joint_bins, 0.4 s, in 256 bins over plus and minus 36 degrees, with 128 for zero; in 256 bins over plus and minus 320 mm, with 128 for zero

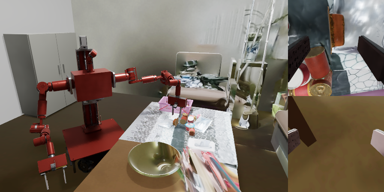R joints 113 -78 -86 -76 16 53 -8, 611 -405 -67, 74 0 -67, -1 -100 0, 94. L joints -21 24 26 -84 -99 84 47, 460 628 105, 0 0 -100, -88 -47 0, 63. Torso joints 280. Base. Head 74 42. Camera 1667 -374 847, -82 46 -34, 48 87 0

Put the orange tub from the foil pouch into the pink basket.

128 128 128 128 128 128 128 255 131 128 129 126 129 124 122 170 128 128 128 128 128 128
